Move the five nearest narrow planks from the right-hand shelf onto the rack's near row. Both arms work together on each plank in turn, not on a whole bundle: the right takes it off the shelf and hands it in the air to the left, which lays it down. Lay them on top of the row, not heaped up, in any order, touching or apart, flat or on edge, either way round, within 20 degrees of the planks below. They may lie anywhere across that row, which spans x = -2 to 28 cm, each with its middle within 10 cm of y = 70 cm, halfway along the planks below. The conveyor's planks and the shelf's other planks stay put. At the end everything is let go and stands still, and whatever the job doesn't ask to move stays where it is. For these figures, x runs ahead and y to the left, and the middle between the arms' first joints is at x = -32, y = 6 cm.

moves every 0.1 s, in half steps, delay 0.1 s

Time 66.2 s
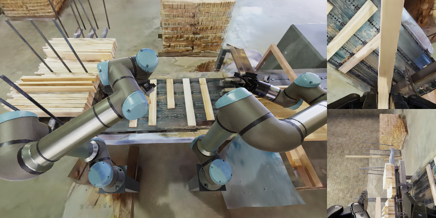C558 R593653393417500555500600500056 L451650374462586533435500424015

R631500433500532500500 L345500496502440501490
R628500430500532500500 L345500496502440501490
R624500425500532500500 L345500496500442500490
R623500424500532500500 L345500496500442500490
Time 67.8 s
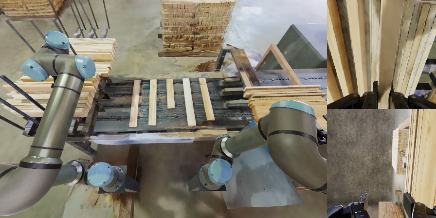C558 R674653330481500598500600500056 L356649375449586499502500400015

R552532410500520500500 L494540501
R539550430500516500500 L497544501
R520564460500508500500 L500544500
R511562476 L500538500
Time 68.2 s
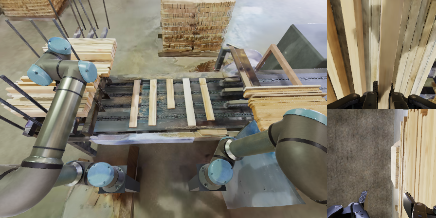C558 R685658312495500600500600500056 L354656375449586499502500400015

R505544493 L500522500
R503528495 L500512500
R501510498 L500504500
R501506498
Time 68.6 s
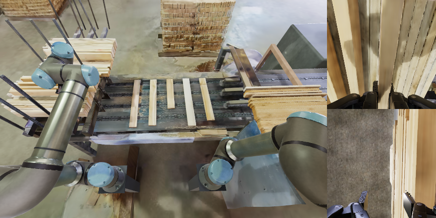C558 R686666310497500600500600500056 L354661375449586499502500400015

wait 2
R500506500
R500510500 L500502500
R501530503 L500504500
R501546506 L500506500
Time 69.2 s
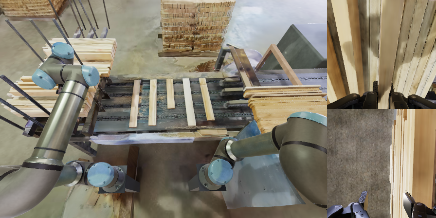C558 R686667310497500600500600500056 L354661375449586499502500400015

R500566510 L500506500
R499570512 L500506500
R500560517 L500504500
R501544520 L500506500
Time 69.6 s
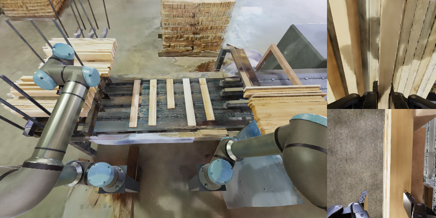C558 R686679311497500600500600500056 L354662375449586499502500400015

R501524527 L500506500
R500512529 L500506500
R500502522 L500504500
R500500514 L500504500
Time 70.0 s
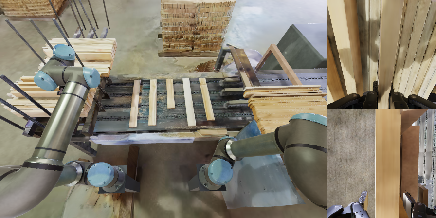C558 R686683316497500600500600500056 L354663375449586499502500400015

R501498506500500500460 L500504500500500500514
R501498503500500500460 L500502500500500500512
R500498500500500500460 L500500500500500500512
R500498500500500500461
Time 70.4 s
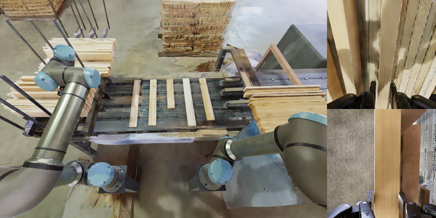C558 R686683317497500600500600500038 L354664375449586499502500400025

R500498500500500500463
R500498500500500500463
R501494496498500499463 L498494499
R500488493 L498486499
R500458493 L501454498
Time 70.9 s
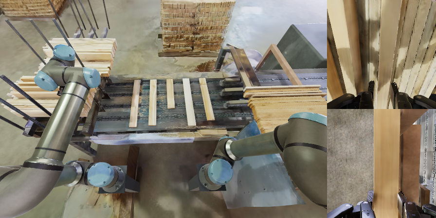C558 R686683317497500600500600500037 L354663375449586499502500400027

R501432496 L503428499
R500398500 L516410501
R499384504 L525412503
R494386523501496498490 L549436502
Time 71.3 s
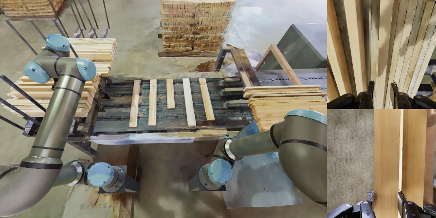C558 R686669316497500600500600500037 L355650375449586499502500400027

R491402538501492498490 L562462501
R478440567500486500490 L588490500
R470466586500482500490 L600496499
R453490614500476500490 L618502498
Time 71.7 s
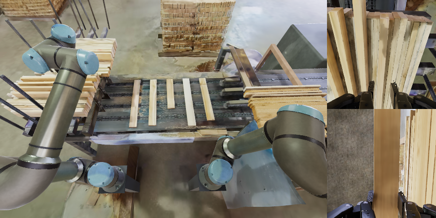C558 R684654322493500600500600500037 L365643375449586499502500400027

R444494624500472500490 L622500496500502500500
R428500633500468500490 L626500497500508500500
R419500631500468500490 L626500497500512500500
R408500626501468498490 L626500497500522500500
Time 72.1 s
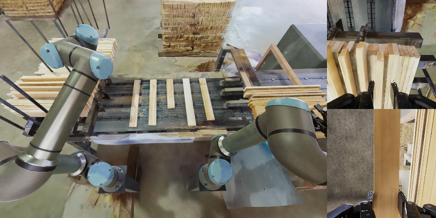C558 R672653347473500596499600500037 L390643375449586500499500400027

R404498621500468500490 L626500497500530500500
R395500614500468500490 L627502495500540500500
R390500611500468500490 L627502495500544500500
R383500604501468498490 L626502497498548499518
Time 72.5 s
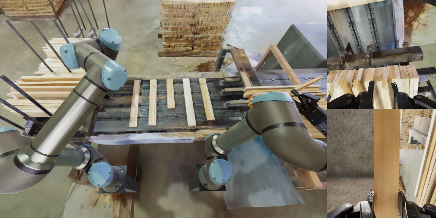C558 R657653366456500590499600500037 L410643374449586509483500401027

R379500599501468498490 L625500498498550499518
R373500590500468500490 L626500500498550499517
R371500586500470500490 L626500500500550500505
R365500580500468500490 L627502502500550500500
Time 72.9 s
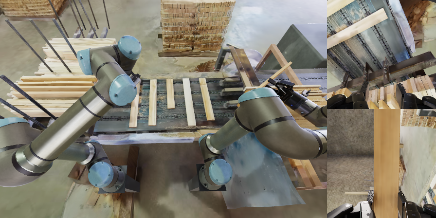C558 R632653386437500578500600500037 L436643374456586525450500413045

R361500575500468500490 L627502502500550500500
R355498566500468500490 L629502504498550499500
R356498561500470500490 L629502504498550499500
R350500552500468500490 L629502504500552500500
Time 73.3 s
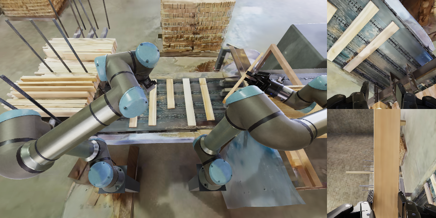C558 R607653400423500564500600500037 L459643374466587537426500433045

R348500548500468500490 L629500504500552500500
R345500539500468500490 L626502504500550500500
R344500533501468498490 L628502505500550500500
R340500521501468498490 L621502503500550500500
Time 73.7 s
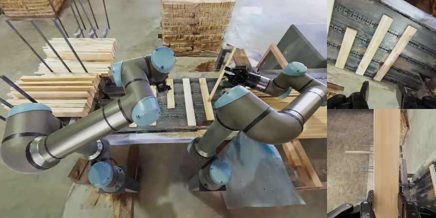C558 R578653408412500547500600500037 L483643375480587546408500460045

R339500515500468500490 L617500503500550500500
R338500503500468500490 L598500502499542502500
R336500494500468500490 L587500501500538500500
R340502482500470500490 L562502501500528500500
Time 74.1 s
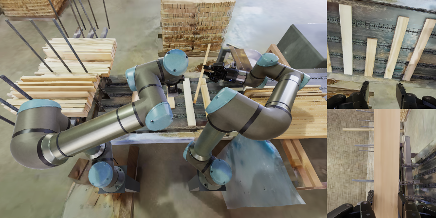C558 R549653410404500527500600500037 L503643375494587550401500489045

R342500476500470500490 L546502500500522500500
R361502470500472500490 L524504500499510502500
R376500468500476500490 L513502499
R413500474500482500490 L504500501
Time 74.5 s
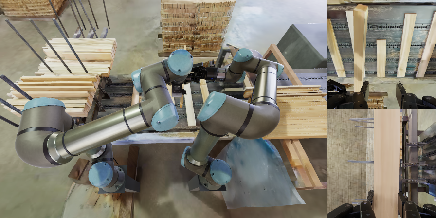C558 R521653405400500509500600500037 L510643376500587550400500501045

R434500479500488500490
R467500487500492500490
R481502492
R495500497
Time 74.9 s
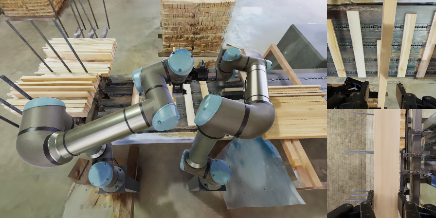C558 R510653402400500502500600500037 L510643376500587550400500501045

hold
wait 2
L499504502
L498508503
L495526514
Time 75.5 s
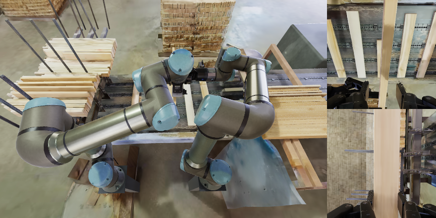C558 R510653401400500501500600500037 L510644376500587550400500501045

L494540523
L495550528
L498548528
L501536520500502500460
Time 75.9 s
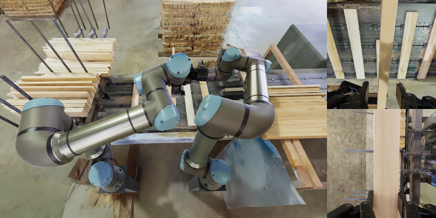C558 R510653401400500501500600500037 L510651380500587550400500501045

L501522513500502500460
L502508504500500500460
L499504502500500500472
L500500500500500500486
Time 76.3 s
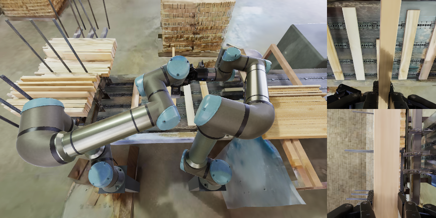C558 R510653401400500501500600500037 L510654382501587550400500501014

L500500500500500500487
L500500500500500500487
hold
R502500501500500500519
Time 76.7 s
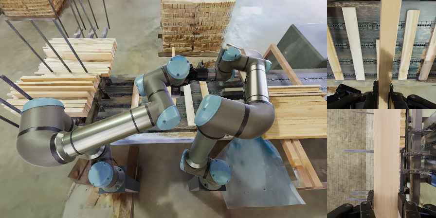C558 R510653401400500501500600500037 L510654382500587550400500502014

R504500501500500500519
R509500501500500500519
R513500502500500500512
R528500502
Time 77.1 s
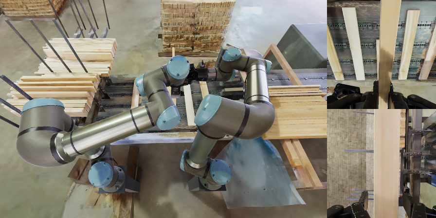C558 R511653401400500501500600500056 L510654382501587550400500502014

R540500501
R560500500 L492500497500496500490
R570502500 L485500497500494500490
R568502500 L462500491500480500490
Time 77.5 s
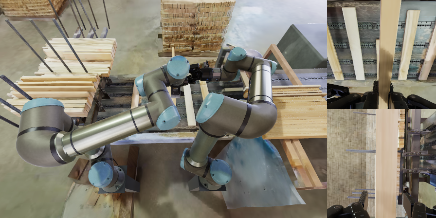C558 R518653401400500501500600500056 L509654382500587550400500501014

R558502501 L446498487500470500490
R538500502 L415496483500454500490
R523500501 L397492480500448500490
R508500503 L371488479500442500490
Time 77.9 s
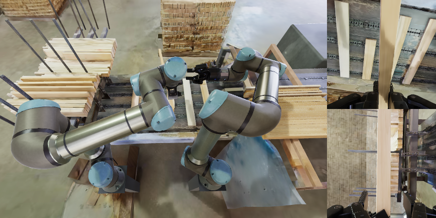C558 R527653401400500501500600500056 L498654379490587548402500480014

R503502502 L359484479502442501490
L349482483502440501490
L348484485502440501490
L344486490501440498490
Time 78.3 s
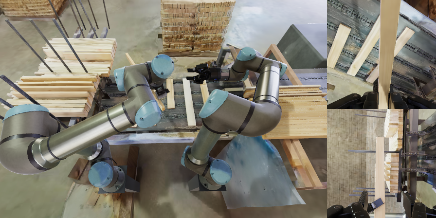C558 R528653401400500501500600500056 L472652376472586542416499445014

L344488490501442498490
L345492493500440500490
L345496493501440503490
L346498494502440501490
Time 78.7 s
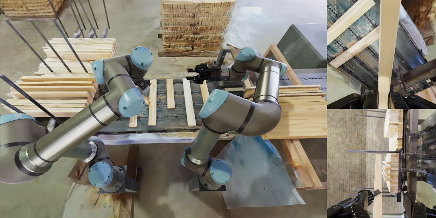C558 R528653401400500501500600500056 L444650374459586529442500418014

L345498493502442501490
L346500491500442500490
L345500488499442502490
L347500487500448500490
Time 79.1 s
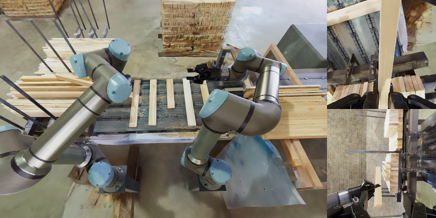C558 R528653401400500501500600500056 L415650373450586512476500403014

L348500485500456500490
L347500482500472500490
L347500482499486502490
L354500480
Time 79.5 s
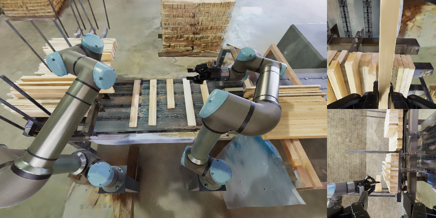C558 R528653401400500501500600500056 L391650370449586500500500400014

L361500480
L382500482
L398500486
L429502490
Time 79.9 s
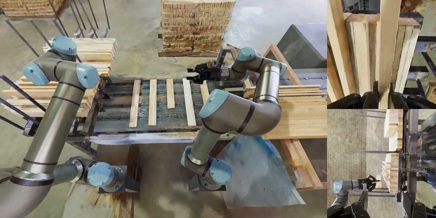C558 R528653401400500501500600500056 L363650367448586499502500400014

L448504491
L473514496
L485524497
L496538499
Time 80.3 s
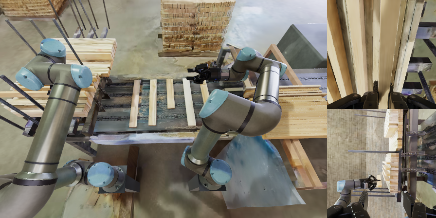C558 R528653401400500501500600500056 L355650365448586499502500400014

L498544499
L500542500
L500536500
L500522500
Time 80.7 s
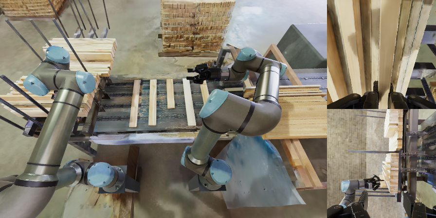C558 R528653401400500501500600500056 L354659365448586499502499400014

L500512500
hold
hold
hold
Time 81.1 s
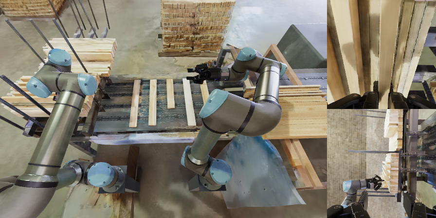C558 R528653401400500501500600500056 L354661365448586499502499400014

hold
L500502500
L500506500
L500512500
L500516500
L500512500500500500514
L500508500500500500513
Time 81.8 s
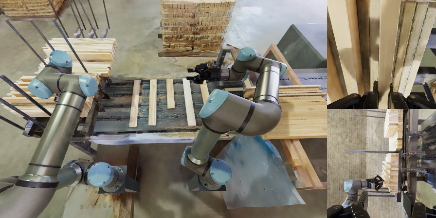C558 R528653401400500501500600500056 L354663365448586499502499400014

L499502502500500500513
L500502500500500500505
hold
hold
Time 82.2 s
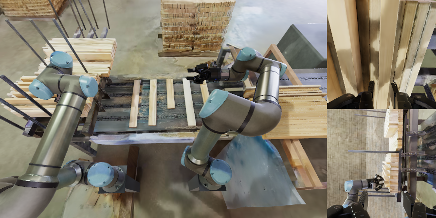C558 R528653401400500501500600500056 L354664365448586499502500400027

L500496500
L500490500
L504466501
L509446501
L531420504
L552410506
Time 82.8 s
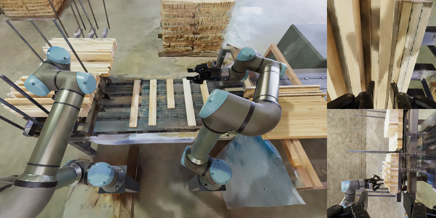C558 R528653401400500501500600500056 L355657365448586499502500400026

L581412517
L592426525
L589454530500500500518
L576474531500498500518
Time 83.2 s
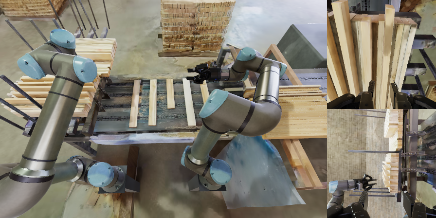C558 R528653401400500501500600500056 L369642368448586499502500400027

L547492520500498500518
L528496512500500500506
L508500503
L505500503
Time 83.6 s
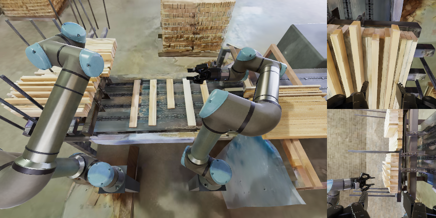C558 R528653401400500501500600500056 L377640372448586499502500400044

hold
hold
hold
hold
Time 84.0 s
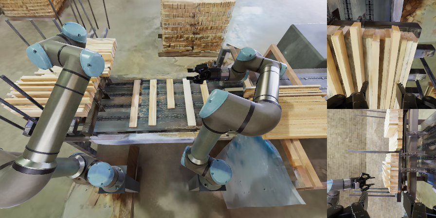C558 R528653401400500501500600500056 L378640372448586499502500400045

hold
hold
hold
hold
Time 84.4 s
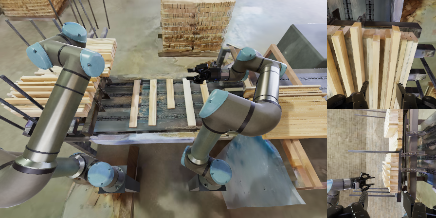C558 R528653401400500501500600500056 L378640372448586499502500400045

hold
hold
hold
hold
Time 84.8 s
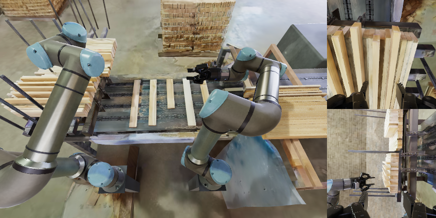C558 R528653401400500501500600500056 L378640372448586499502500400045

done
